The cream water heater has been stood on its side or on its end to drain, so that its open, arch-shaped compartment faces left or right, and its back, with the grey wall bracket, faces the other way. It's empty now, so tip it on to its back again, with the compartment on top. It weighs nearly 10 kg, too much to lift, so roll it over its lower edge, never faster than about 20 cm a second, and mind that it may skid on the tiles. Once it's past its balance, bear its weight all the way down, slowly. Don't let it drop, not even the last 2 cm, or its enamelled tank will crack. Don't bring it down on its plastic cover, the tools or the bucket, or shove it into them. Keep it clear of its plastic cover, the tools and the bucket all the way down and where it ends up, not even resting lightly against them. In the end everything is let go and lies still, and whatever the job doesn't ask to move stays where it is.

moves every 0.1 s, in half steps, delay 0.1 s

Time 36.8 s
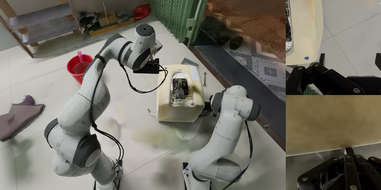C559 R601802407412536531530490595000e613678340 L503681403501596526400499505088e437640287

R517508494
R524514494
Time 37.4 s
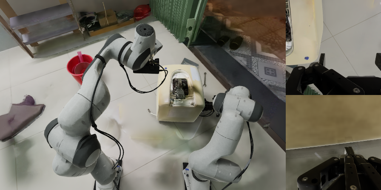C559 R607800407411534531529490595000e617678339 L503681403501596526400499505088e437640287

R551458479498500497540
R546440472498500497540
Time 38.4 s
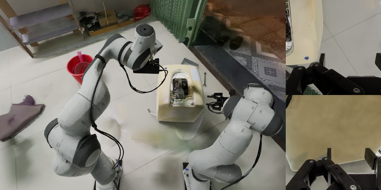C559 R618763396411534531529490595071e614657319 L503681403501596526400499505088e437640287

R508522497497500495517
R508520497498500497508
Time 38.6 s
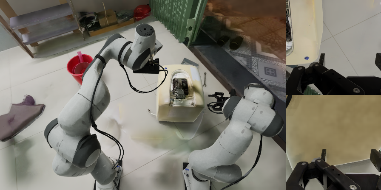C559 R618763396411534530529491595088e614657318 L503681403501596526400499505088e437640287

R511520498
R509518499
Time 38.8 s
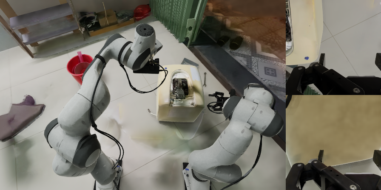C559 R618764396411535531529491595088e614657319 L503681403501596526400499505088e437640287

R506512498
R504504500
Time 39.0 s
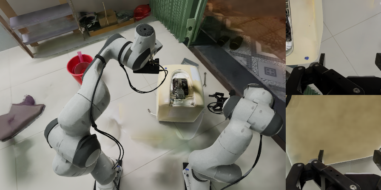C559 R619765396412535530529491595088e614657319 L503681403501596526400499505088e437640287

R502504499
hold
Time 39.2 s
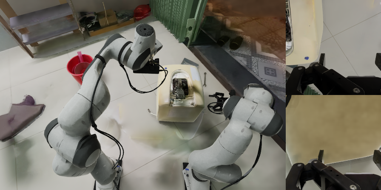C559 R619765396412536530529491595088e614657319 L503681403501596526400499505088e437640287

hold
hold
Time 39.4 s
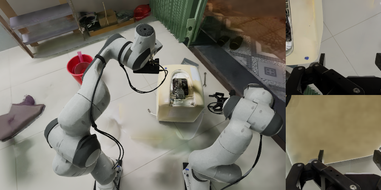C559 R619766396412536530529491595088e614658319 L503681403501596526400499505088e437640287

hold
hold
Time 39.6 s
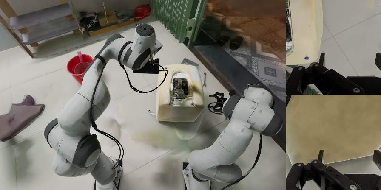C559 R619766396412536530529491595088e614658319 L503681403501596526400499505088e437640287

hold
hold
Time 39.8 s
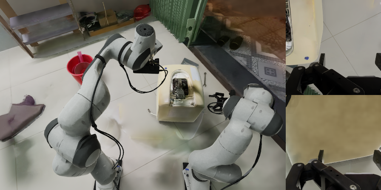C559 R619766396412536530529491595088e614658319 L503681403501596526400499505088e437640287

hold
hold
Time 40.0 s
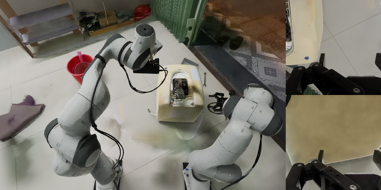C559 R619766396412536530529491595088e614658319 L503681403501596526400499505088e437640287

hold
hold
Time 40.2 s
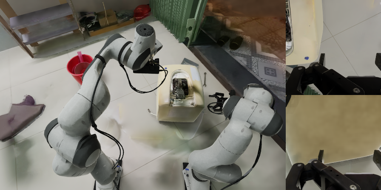C559 R619766396412536530529491595088e614658319 L503681403501596526400499505088e437640287

done
